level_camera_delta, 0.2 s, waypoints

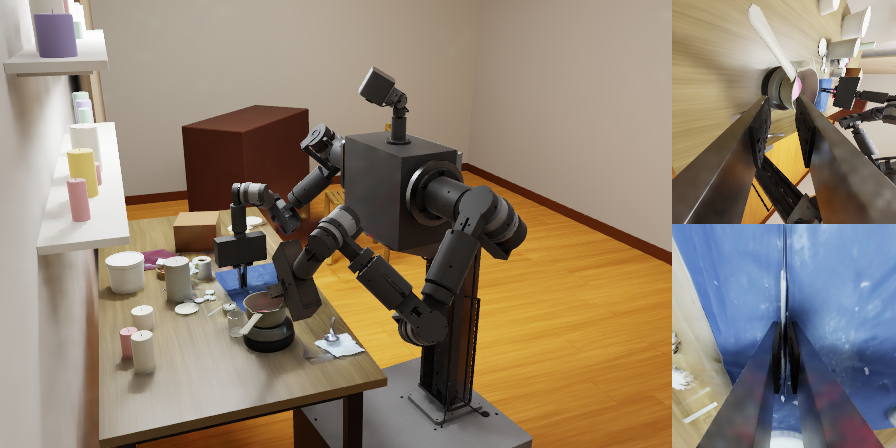R -298 847 1774, 0 100 -1, 90 0 43, 5. L -125 654 1280, -33 72 62, -34 -70 63, 19. Base. Head -32 60. Camera 861, 0 34 94, 100 0 0

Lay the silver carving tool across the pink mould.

R501497501501500500495 L500500500500500500501 B500500500 E500499
